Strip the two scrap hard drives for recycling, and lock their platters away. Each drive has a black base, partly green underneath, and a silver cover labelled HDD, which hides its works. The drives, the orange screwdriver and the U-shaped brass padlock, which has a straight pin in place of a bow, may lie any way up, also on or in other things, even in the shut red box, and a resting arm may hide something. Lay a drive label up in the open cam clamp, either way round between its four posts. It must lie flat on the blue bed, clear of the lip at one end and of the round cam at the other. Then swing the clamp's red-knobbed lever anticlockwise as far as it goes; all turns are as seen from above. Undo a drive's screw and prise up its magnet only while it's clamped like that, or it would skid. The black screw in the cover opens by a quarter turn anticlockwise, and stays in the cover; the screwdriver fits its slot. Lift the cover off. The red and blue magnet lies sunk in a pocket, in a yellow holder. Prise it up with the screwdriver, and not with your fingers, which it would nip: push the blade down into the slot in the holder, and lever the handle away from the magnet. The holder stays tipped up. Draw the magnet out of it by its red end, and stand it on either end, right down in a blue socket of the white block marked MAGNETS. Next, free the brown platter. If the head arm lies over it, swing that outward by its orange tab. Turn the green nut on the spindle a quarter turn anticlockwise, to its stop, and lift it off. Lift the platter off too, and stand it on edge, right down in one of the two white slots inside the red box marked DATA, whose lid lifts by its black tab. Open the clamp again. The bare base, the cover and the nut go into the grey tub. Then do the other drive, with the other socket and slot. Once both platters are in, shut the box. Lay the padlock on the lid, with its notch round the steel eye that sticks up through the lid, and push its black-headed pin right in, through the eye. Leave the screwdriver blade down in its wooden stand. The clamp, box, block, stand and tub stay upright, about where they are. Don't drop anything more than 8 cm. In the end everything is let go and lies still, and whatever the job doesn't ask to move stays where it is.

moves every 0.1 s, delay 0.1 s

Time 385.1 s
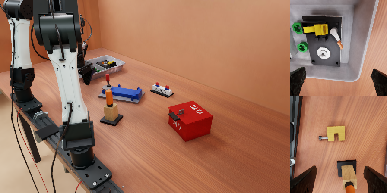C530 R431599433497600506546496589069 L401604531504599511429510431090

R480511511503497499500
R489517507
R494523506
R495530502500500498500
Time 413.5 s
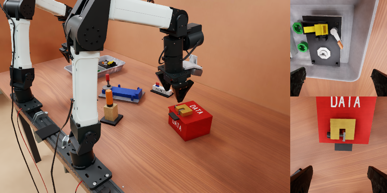C530 R522591405508599506543502410080 L401604531504599511429510431090

R494496494
R495496494
R495496494
R495496495
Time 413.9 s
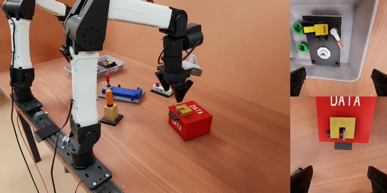C530 R521591404508599506543502410080 L401604531504599511429510431090

R497497496
R499498498
hold
hold
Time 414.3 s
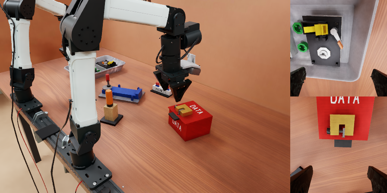C530 R520589404509599507543502410080 L401604531504599511429510431090

hold
hold
hold
hold
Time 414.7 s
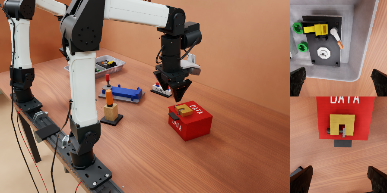C530 R520589404509599507543502410080 L401604531504599511429510431090

hold
hold
hold
hold
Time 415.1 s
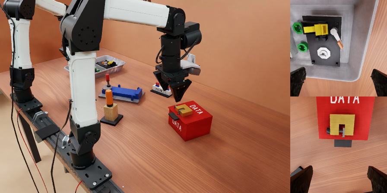C530 R520589404509599507543502410080 L401604531504599511429510431090

hold
hold
hold
hold
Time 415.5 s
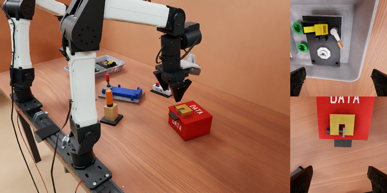C530 R520589404509599507543502410080 L401604531504599511429510431090

done
